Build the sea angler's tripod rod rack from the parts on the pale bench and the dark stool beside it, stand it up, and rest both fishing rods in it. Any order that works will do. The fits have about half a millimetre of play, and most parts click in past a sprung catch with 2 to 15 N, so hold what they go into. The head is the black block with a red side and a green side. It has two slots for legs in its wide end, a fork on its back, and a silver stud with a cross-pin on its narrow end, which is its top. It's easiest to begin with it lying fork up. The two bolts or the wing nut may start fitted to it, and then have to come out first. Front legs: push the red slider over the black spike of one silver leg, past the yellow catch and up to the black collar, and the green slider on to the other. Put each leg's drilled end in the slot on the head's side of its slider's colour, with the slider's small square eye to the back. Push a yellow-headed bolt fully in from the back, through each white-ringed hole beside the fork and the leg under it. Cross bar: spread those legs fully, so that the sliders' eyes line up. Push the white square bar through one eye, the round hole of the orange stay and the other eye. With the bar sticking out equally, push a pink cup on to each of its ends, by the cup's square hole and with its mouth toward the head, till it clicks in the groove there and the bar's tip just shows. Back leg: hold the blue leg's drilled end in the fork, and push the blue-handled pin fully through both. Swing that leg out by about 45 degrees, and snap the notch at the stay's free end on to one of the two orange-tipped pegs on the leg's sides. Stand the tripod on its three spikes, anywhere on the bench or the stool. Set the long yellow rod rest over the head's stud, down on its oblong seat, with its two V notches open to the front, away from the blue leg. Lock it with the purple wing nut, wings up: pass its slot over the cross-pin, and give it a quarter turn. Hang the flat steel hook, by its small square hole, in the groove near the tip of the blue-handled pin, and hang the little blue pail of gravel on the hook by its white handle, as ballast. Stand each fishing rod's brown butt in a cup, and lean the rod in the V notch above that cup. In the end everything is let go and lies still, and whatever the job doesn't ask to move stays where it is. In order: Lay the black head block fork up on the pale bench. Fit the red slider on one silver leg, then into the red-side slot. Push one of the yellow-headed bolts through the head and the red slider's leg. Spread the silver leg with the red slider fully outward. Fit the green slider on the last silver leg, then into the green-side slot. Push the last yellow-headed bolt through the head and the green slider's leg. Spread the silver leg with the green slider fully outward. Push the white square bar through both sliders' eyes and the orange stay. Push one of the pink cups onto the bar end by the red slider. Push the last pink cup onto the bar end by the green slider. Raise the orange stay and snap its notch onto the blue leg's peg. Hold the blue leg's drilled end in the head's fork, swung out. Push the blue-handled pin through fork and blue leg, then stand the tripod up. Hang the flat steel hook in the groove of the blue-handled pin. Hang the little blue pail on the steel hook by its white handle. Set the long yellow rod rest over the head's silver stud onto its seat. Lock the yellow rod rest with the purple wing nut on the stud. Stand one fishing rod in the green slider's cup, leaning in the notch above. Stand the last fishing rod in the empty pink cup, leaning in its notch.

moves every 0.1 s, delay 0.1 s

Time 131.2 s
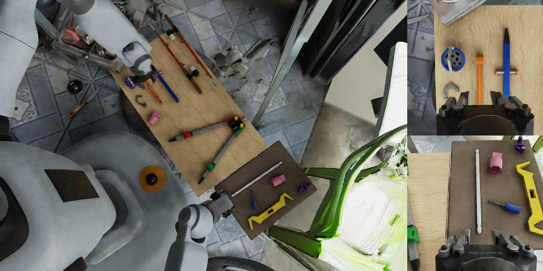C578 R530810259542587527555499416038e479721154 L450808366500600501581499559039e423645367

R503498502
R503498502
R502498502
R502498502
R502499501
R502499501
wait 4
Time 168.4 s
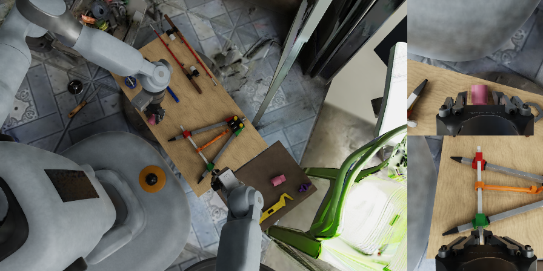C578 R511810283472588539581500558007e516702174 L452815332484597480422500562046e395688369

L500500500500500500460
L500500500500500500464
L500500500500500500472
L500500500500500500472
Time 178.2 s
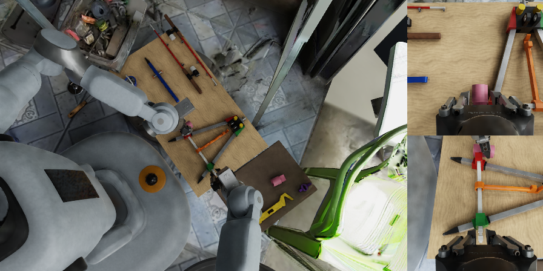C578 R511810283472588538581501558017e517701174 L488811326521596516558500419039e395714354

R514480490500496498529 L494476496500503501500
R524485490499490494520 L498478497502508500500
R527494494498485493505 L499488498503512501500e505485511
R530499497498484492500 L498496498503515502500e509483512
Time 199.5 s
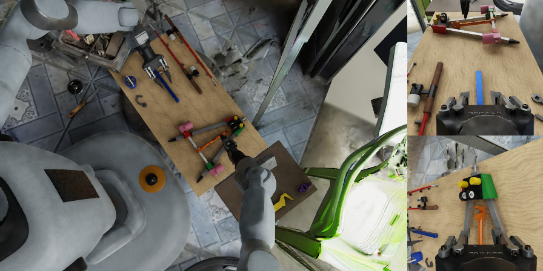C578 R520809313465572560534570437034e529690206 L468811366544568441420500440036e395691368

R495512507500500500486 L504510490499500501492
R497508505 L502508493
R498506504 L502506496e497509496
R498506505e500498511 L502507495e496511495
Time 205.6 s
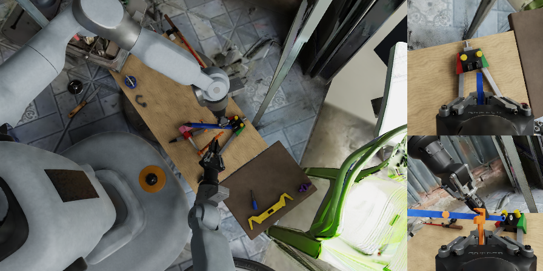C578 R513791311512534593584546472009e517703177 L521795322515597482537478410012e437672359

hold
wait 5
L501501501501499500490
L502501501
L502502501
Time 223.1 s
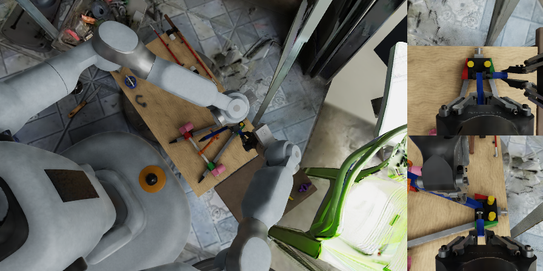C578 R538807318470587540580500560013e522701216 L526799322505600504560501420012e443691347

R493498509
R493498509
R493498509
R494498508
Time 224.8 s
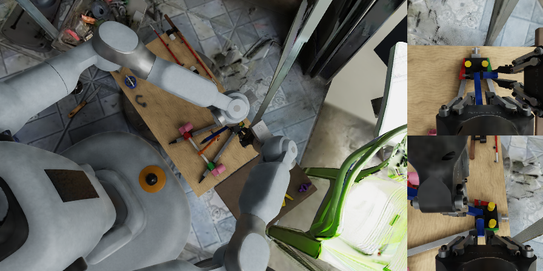C578 R536807321470586541580500560013e522701218 L526799322505600504560500420019e443690348

R502501497 L498473500
R502501497 L497470510502502498521
R502501497 L493475518504505496521
R502501497 L485488528506507495514
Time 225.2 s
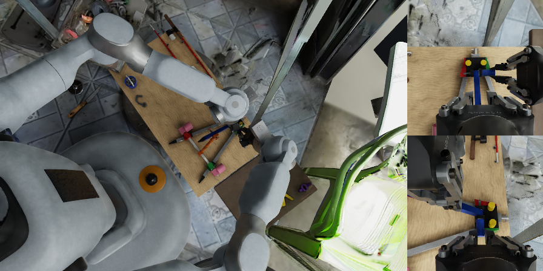C578 R536807321470586541580500560013e522701218 L524789324507600505557500418036e439687352

R502501498 L481497530507509495500
R501501498 L478502528506509496500
R501490499 L475503523505509498500
R500480499 L471505522505509499500
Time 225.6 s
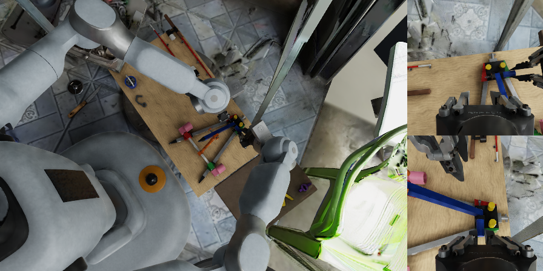C578 R536806320470587540580500560013e522700217 L517789334515598512546504411039e429684360

R501473501500500499490 L468506522505509499500
R501481504 L479504514503505500500e487487510
R501479504 L478505509502505502500e491485508
R501473502501499499490 L473505511503508501500
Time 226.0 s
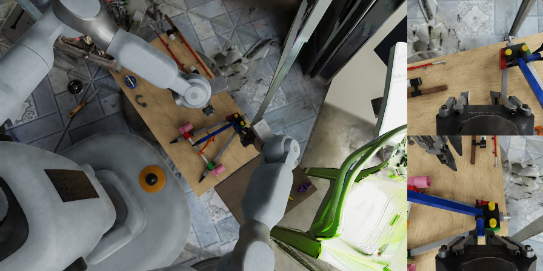C578 R536799320470587539580500560013e525697213 L507791339517598514537507407039e420681366

R502466503502499498490 L463508515503508502500
R502477504 L476506509502504502500
R501478504502499498490 L478505506501504502500e493486505
R501473502 L471507508501506502500e490483507
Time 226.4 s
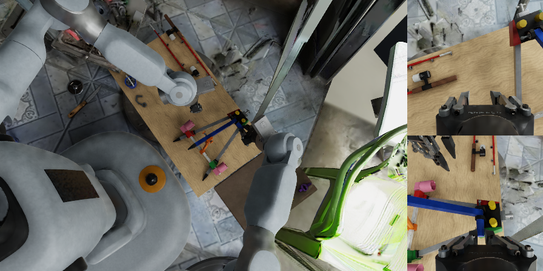C578 R536790320471587540580498560013e527694209 L497794342516598514529509405039e414677369

R502466503502499498490 L462508514503507503500
R502476504502499498490e502496491 L476505509502504502500
R501478503502499498490e501498491 L477505504500504503500
R500475502503499498490 L472506506499506503500e491485505
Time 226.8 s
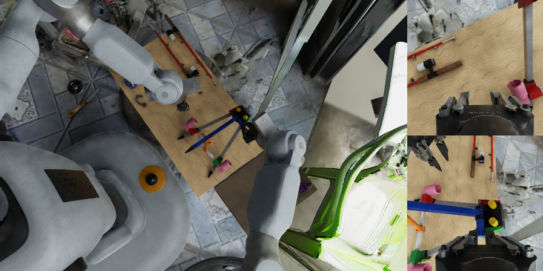C578 R536781320473587541579496561013e529691206 L486797344514598514520511403039e409673371

R501470502503499497490 L462509508499506504500e488481506
R502479503502500498490 L476505508501503503500
R502480504503499497490 L477505506500503503500
R502478502503498497490 L471506506499506503500
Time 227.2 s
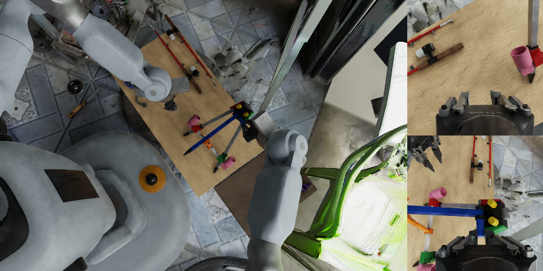C578 R536773320475587543578492562013e530689202 L475800345511599512513510401039e406668373

R503473503503497496490 L462509508498506504500e488483504
R503481503502498497490 L476506505499503503500e502482502
R502484503502499497490 L478504509500504502500
R502484501503498497490 L472507506497506503500
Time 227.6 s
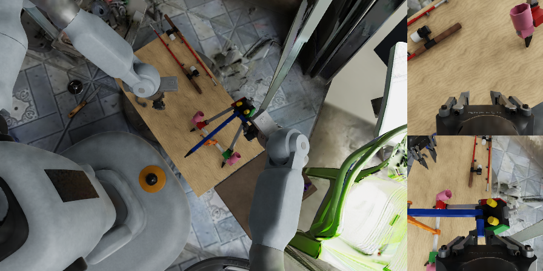C578 R536766320476586545576488564013e530686200 L464802346508599508504508400039e402663374

R502481502504497496490 L461510507496506505500e491487502
R503486503503499497490 L477506507499504503500e504485500
R502489503503498498490 L477505509500504503500
R502489503503497497490 L471507505497506503500
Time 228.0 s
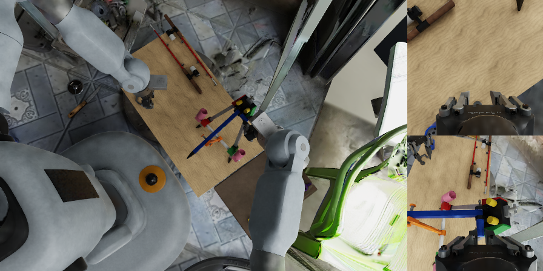C578 R536762321478585547573483566013e531685197 L453806347504600503496503400039e400660374

R503488502503498496490 L462510507496506504500
R502490503502499497490 L476506506498503503500e507487499
R502491503503497497490 L492501506e519485498
R503490503504496497490 L501498507
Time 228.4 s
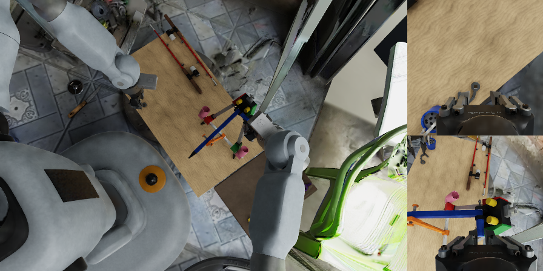C578 R536759321479585549570478568013e531684196 L443808348500600498491498400039e400657374

R503489502504497496490 L499500506
R503488503504497496490 L500500504
R502488503503497497490 L501500504e515491497
R503489503503497497490 L501500503e518489496
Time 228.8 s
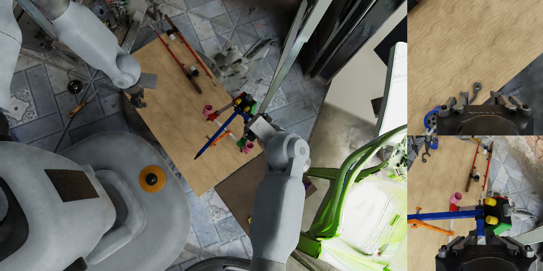C578 R537757321480584551566473570013e531683194 L443808348500600498492498400039e403655374

R496494496502498498490 L500499506
R490498489 L499500505
R482505482504500497490 L500500504
R478509478508500494490 L500500504e510494498
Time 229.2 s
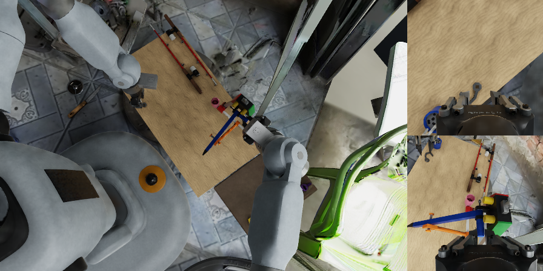C578 R535756317483582554564468569013e530683188 L443808348499600498491498400039e407652373

R481507483505499496490 L500499504e512493497
R481506484504499496490 L500499505
R483505483507500493490e486507468 L500500504
R478510477506500494490e483507464 L500500503
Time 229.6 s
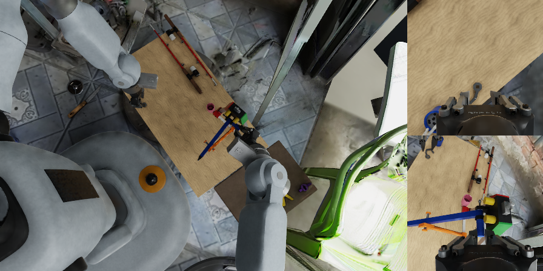C578 R528759310490578562561456566013e526684175 L443808348499600498491498400039e410651372

R477510479507499495490 L500500503
R480510482506499495490 L500500503e507496498
R483510483505500496490 L500500503e508495497
R486507489504500497490 L500499504
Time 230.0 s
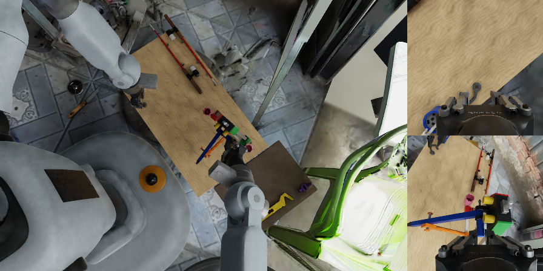C578 R521762303495572569557445561013e520685164 L443808348499600498491498400039e411651372

R490507490502500498490 L500499504
R492505492502500497490 L501499503
R493504493503500497490 L501500503
R493504494 L501500503
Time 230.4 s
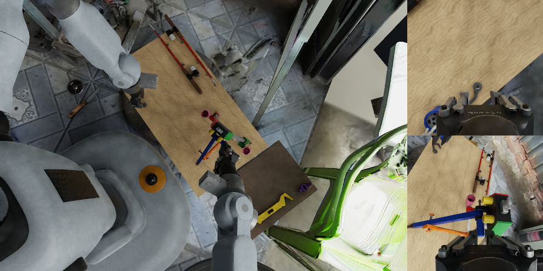C578 R518764300498570571555441559013e518685159 L443808348499600499491498400039e412650372

R494504495501500499490 L500500503
R494503494 L500500503
R493503493 L500500503e506497498
R493503493 L500500503e506496498
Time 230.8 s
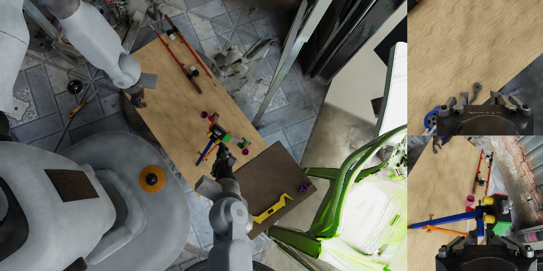C578 R517764299499569573554439558013e517685157 L443808348499600498491498400039e412650372

R495503495 L501499504
R496503497 L501499504
R497503497 L501499504
R497503497 L500499504
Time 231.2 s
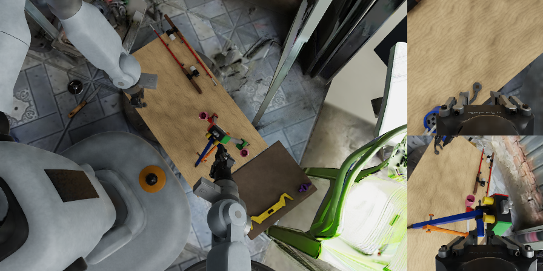C578 R516764298499569573554439558013e516684157 L443808348499600499491498400039e414649371

R498503498 L500500504
R498503498 L500500503
R498503498 L500500502
R498503498 L500500502
R498503498 L500500502
R498503498 L500500502
R498503498 L500500502
R498503498 L500500502
R499503498
R499503498
R499503498
R499503498
R499503498 L501507501501500500491
R499503498 L502512501501500499491
R499503498 L501514498500501500493
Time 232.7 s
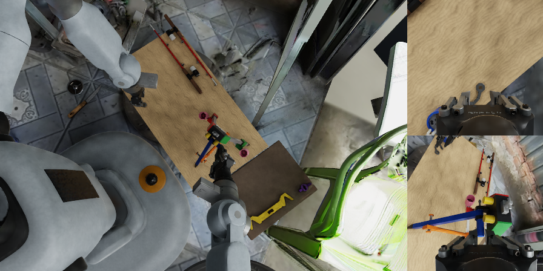C578 R516764298499569573554439558013e516684157 L444810350500600500491500400032e414651371

R499503498 L500510499
R499503498 L501508498
R499503498 L501508498
R499503498 L500508497
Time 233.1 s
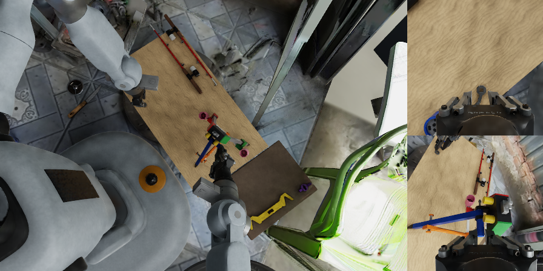C578 R516764298499569573554439558013e516684157 L444814350500600500491500400030e416654371

R499503498 L500508498
R499503498 L500508498
R499503498 L500506498
R499503498 L501503497e497504501
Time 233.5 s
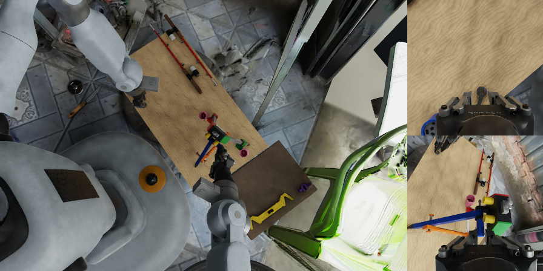C578 R516764298499569573554439558013e516684157 L444816350500600500491500400030e417656371

R499503498 L501501497e496503501
R499503498 L500501498
R499503498
R499503498 L499501499499500500470
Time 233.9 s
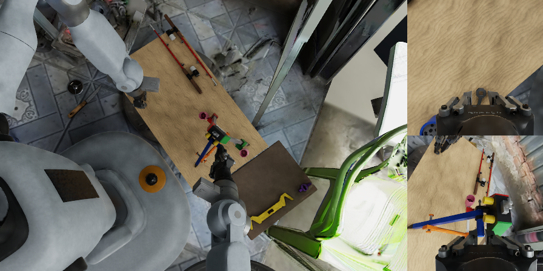C578 R516764298499569573554439558013e516684157 L444816350500600500490500400030e416657371

R499503498 L499501499500500500470
R499503498 L499501499500500500481
R499503498 L499501498500500500482
R499503498 L499501497499500500482
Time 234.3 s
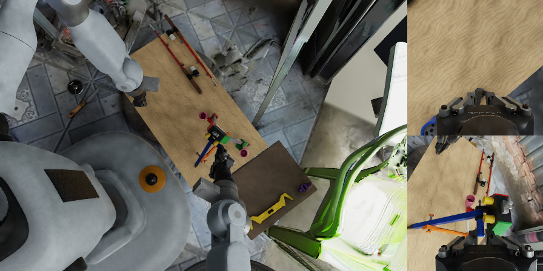C578 R516764298499569573554439558013e516684157 L444816350500600500490500400019e416657371

R499503498 L499501497
R499503498 L499501497
R499503498 L499501497
R499503498 L499501497
R499503498 L499501497
R499503498 L499501497
R499503498 L499501497
R499503498 L500487497
R499503498 L502473496498500499490
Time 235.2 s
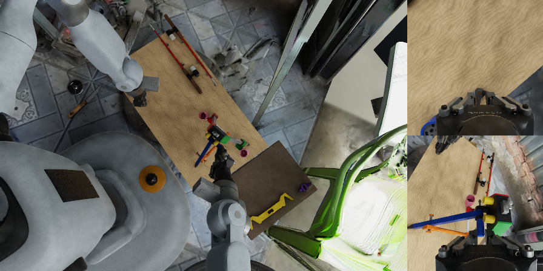C578 R516764298499569573554439558013e516684157 L444815350500600500490500400019e414655371

R499503498 L512470491493499494490
R499503498 L519475485489499490490
R499503498 L521479484488498488490e465493507
R499503498 L523480483487498487490e464498506
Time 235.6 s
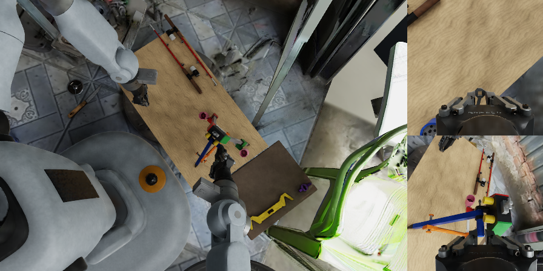C578 R516764298499569573554439558013e516684157 L450804345513598487491488401019e405649373

R499503498 L525480483486498487490
R499503498 L526479484486498487490
R499503498 L526479486486498486490
R499503498 L525480486486498486490
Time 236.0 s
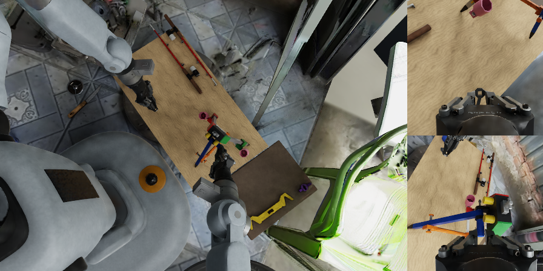C578 R516764298499569573554439558013e516684157 L461795337532589467489469406019e394650375

R499503498 L524482486487498487490
R499503498 L523482485487499487490
R499503498 L523481484486499487490e486518501
R499503498 L523482485486498488490e488521500
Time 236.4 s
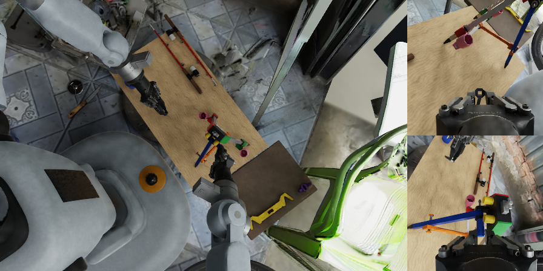C578 R516764298499569573554439558013e516684157 L471787330549573451482454413019e388654375

R499503498 L524482485486498487490
R499503498 L524481485486498487490
R499503498 L523483485487498488490
R499503498 L524483484487499487490
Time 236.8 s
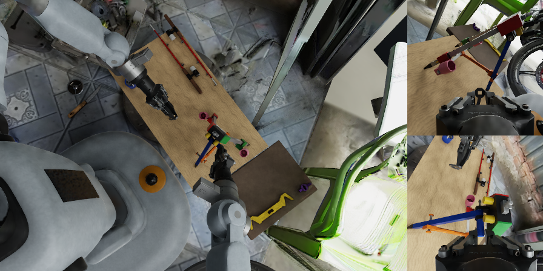C578 R516764298499569573554439558013e516684157 L481778324562551441475441423019e387662375

R499503498 L523482483486499487490
R499503498 L523483484486499488490
R499503498 L523483484486499487490e507533495
R499503498 L524483484486499487490e507535493
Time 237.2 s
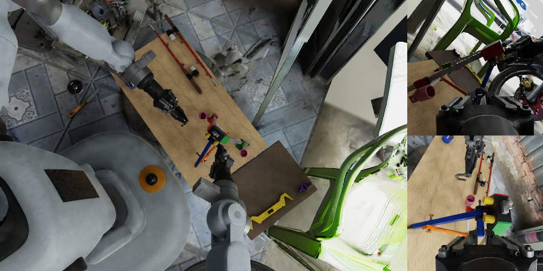C578 R516764298499569573554439558013e516684157 L491769317571524433463433436019e391673373

R499503498 L523484485487498488490
R499503498 L523484484488498489490
R499503498 L516492487493499494490
R499503498 L509499491497500498490
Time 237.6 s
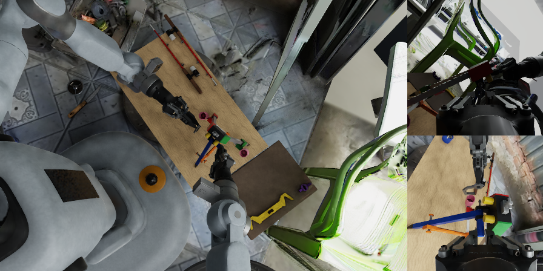C578 R516764298499569573554439558013e516684157 L500763311574504433454429446019e395683371

R499503498 L507499495
R499503498 L506499494
R499503498 L506499494
R499503498 L506499493499500499490
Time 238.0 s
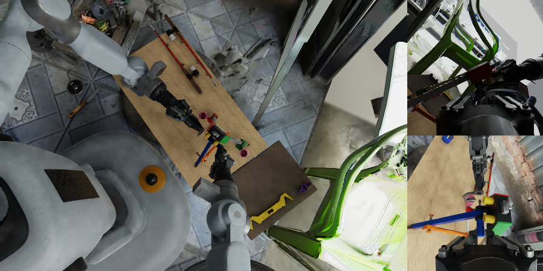C578 R516764298499569573554439558013e516684157 L502763310574503433454429446019e397685370

R499503498 L505498494
R499503498 L503500496
R499503498 L501500499
R499503498
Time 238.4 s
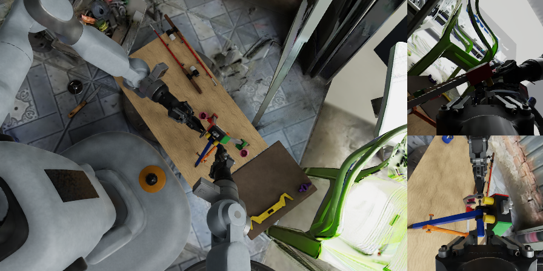C578 R516764298499569573554439558013e516684157 L503763309574502433454429447019e398686370

R499503498
R499503498
R499503498
R499503498
R499503498
R499503498 L501499498500501498490
R499503498 L502498497501501497490
R499503498 L502500499
R499503498
R499503498 L502501498
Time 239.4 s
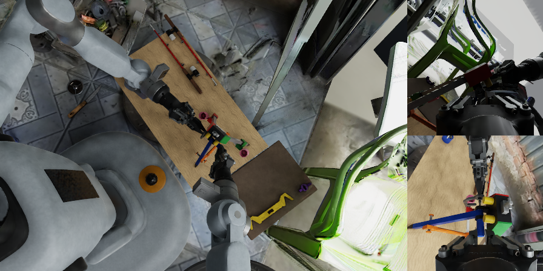C578 R516764298499569573554439558013e516684157 L504762308574500432451431447019e399687369

R499503498 L504500496
R499503498 L505500495
R499503498 L505500495
R499503498 L505499495
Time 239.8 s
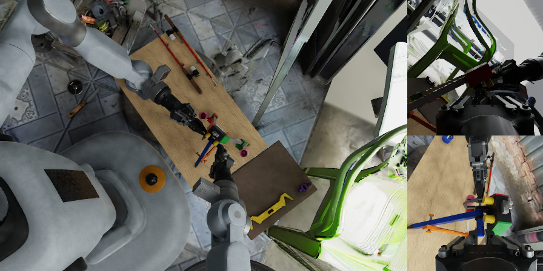C578 R516764298499569573554439558013e516684157 L505763307574500432451431447019e400687369

R499503498 L505499496
R499503498 L504501497
R499503498 L502502499
R499503498 L500502501
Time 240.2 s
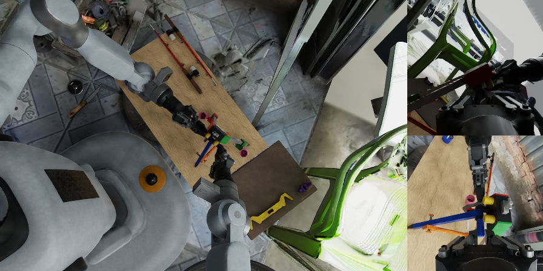C578 R516764298499569573554439558013e516684157 L507763305574500432451431447019e401687369

R499503498
R499503498
R499503498
R499503498
R499503498
R499503498
R499503498
R500501498500500500514 L500500500500500500514
R501500498500500500508 L500500500500500500508
R501500498500500500505 L500500500500500500506
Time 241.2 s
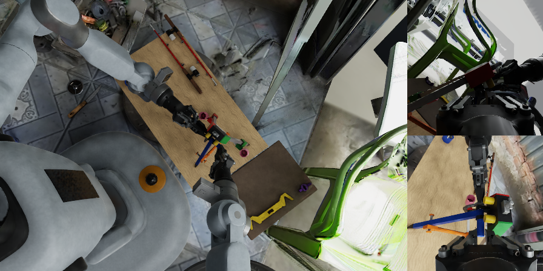C578 R516765297499569572554440558021e516684156 L507763305574500432451431447026e401688369

R502498501
R503497499 L489500510
R505497498 L478500520
R513495491501502501519 L472504526504501501514
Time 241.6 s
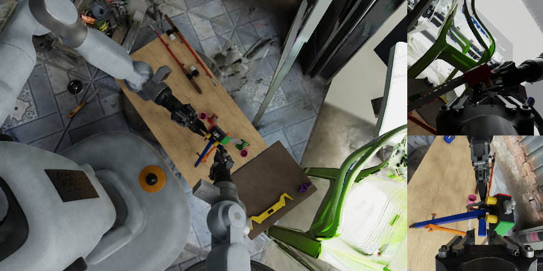C578 R516765296499569572554440559021e516683155 L503762309574500432451431447026e398686369

R520494485501503502519 L473505524508503502514
R522495486501503501513 L481501519507503501510e481489505
R518495490502506504500 L481500518508504501500e480488504
R515495491502509507500 L477502521511505501500
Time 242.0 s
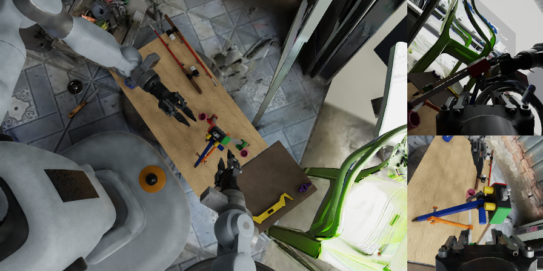C578 R521764291498568573560442555038e514680151 L492765317570509429449436442039e391681372

R516496491502509506500 L479502523511504501500
R516496492502510506500 L479502522511504501500
R516497491503512507500 L476504521512505501500
R515497491502511506500 L478504523511504501500
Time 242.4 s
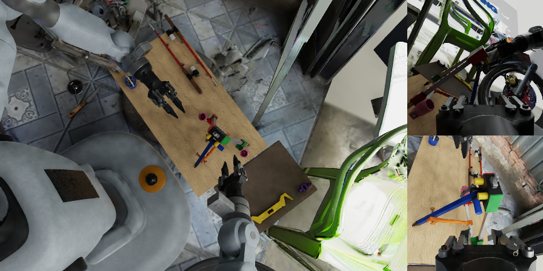C578 R525763287501566575574449544038e512678148 L482767326564523427446446436039e384675373

R514499490501510506500 L479506522511505502500e482490500
R515497491502511506500 L477509522512506502500e482491500
R515498491502511506500 L480507524511504500500
R514499491501511506500 L479508524511504501500
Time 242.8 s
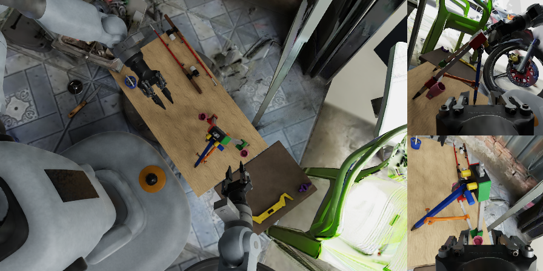C578 R529764282505565575584457532038e510676145 L472770335558536426441455432039e378670373

R515499491501512506500 L477510524512505502500
R514499491501511505500 L478510524512504501500
R512502491500511505500 L478510523512504501500
R513504491500511505500 L476511523512505501500
